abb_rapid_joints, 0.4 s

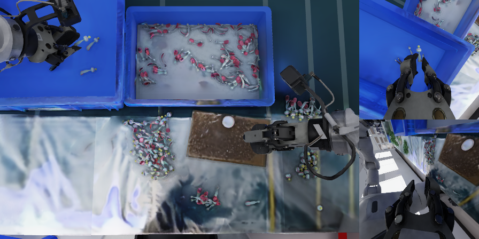R joints -58 -19 46 -111 42 8 55, 313 -136 190, 0 87 -50, -1 -50 -87, 25. L joints 16 -37 -11 -78 22 -38 -39, 516 232 146, 26 -50 -83, -89 -45 -1, 8. Camera 236 2 898, 16 0 -99, 1 -100 0
T_ROB_R: MoveAbsJ [-57.5,-18.6,46.1,-111.1,41.5,8.4,55.1], vmax, fine, tool0;
T_ROB_R: g_MoveTo 25.4;
T_ROB_L: MoveAbsJ [15.8,-36.9,-10.8,-78.0,22.4,-38.0,-38.6], vmax, fine, tool0;
T_ROB_L: g_MoveTo 8.5;

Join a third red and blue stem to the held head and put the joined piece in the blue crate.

T_ROB_R: g_MoveTo 26.1;
T_ROB_L: MoveAbsJ [19.9,-42.8,-9.0,-66.8,30.3,-39.8,-29.9], vmax, fine, tool0;
T_ROB_L: g_MoveTo 0.0;
